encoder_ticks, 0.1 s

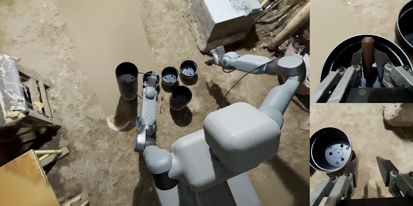R joints 17 31 -92 79 109 -17 12, 567 -405 193, 47 3 -88, 6 -100 -1, 34. L joints 38 -84 3 -55 -2 23 10, 647 3 101, 66 -35 -67, -58 -80 -15, 21. Camera 51 230 1502, 26 -11 -96, -36 -93 0
2242,2402,997,2944,3291,1854,2187,34,2485,1096,2079,1426,2023,2313,2161,21

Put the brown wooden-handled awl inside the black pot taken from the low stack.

2242,2402,997,2944,3291,1854,2187,34,2482,1102,2092,1427,2014,2312,2157,0
